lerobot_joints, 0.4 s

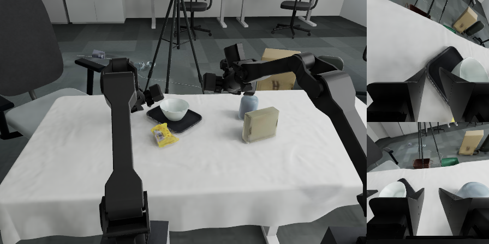R joints 26 142 113 -9 8 19, 603 19 147, 77 21 -61, 14 -98 -17, 30. L joints 11 149 112 -15 19 -12, 618 316 52, 63 -21 -75, 16 -91 38, 27. Camera -318 136 612, 83 2 -56, 3 -100 1
{"right_j1.pos": 26.0, "right_j2.pos": 142.4, "right_j3.pos": 113.3, "right_j4.pos": -9.0, "right_j5.pos": 8.5, "right_j6.pos": 18.6, "right_grip.pos": 35, "left_j1.pos": 11.4, "left_j2.pos": 149.0, "left_j3.pos": 112.1, "left_j4.pos": -15.5, "left_j5.pos": 18.8, "left_j6.pos": -12.3, "left_grip.pos": 31}

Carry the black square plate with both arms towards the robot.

{"right_j1.pos": 31.2, "right_j2.pos": 156.5, "right_j3.pos": 121.2, "right_j4.pos": -1.8, "right_j5.pos": 9.8, "right_j6.pos": 22.4, "right_grip.pos": 35, "left_j1.pos": 11.4, "left_j2.pos": 149.0, "left_j3.pos": 112.1, "left_j4.pos": -15.5, "left_j5.pos": 18.8, "left_j6.pos": -12.3, "left_grip.pos": 31}
